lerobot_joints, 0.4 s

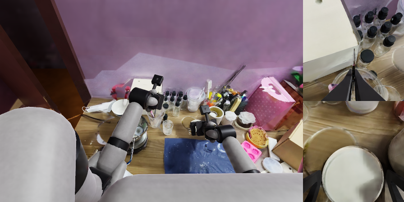R joints 14 17 -5 -104 8 43 -3, 530 -196 17, 66 10 -74, 14 -99 -1, 89. L joints 0 7 -21 -112 4 63 -3, 582 32 162, 64 -29 -71, -42 -91 0, 4. Torso joints 699. Base. Camera 63 59 686, 70 0 -71, -1 -100 -1
{"right_j1.pos": 13.9, "right_j2.pos": 16.6, "right_j3.pos": -5.0, "right_j4.pos": -104.2, "right_j5.pos": 8.0, "right_j6.pos": 42.6, "right_j7.pos": -3.3, "right_grip.pos": 98, "left_j1.pos": -0.3, "left_j2.pos": 7.2, "left_j3.pos": -20.9, "left_j4.pos": -112.2, "left_j5.pos": 3.6, "left_j6.pos": 62.9, "left_j7.pos": -3.3, "left_grip.pos": 4, "t1.pos": 698.8, "forward.pos": 0.0, "left.pos": 0.0, "turn_left.pos": 0.0}

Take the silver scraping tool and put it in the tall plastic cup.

{"right_j1.pos": 13.8, "right_j2.pos": 16.6, "right_j3.pos": -5.4, "right_j4.pos": -104.0, "right_j5.pos": 7.9, "right_j6.pos": 42.2, "right_j7.pos": -3.3, "right_grip.pos": 100, "left_j1.pos": -0.3, "left_j2.pos": 7.2, "left_j3.pos": -21.0, "left_j4.pos": -112.2, "left_j5.pos": 3.6, "left_j6.pos": 62.8, "left_j7.pos": -3.3, "left_grip.pos": 0, "t1.pos": 698.8, "forward.pos": 0.0, "left.pos": 0.0, "turn_left.pos": 0.0}
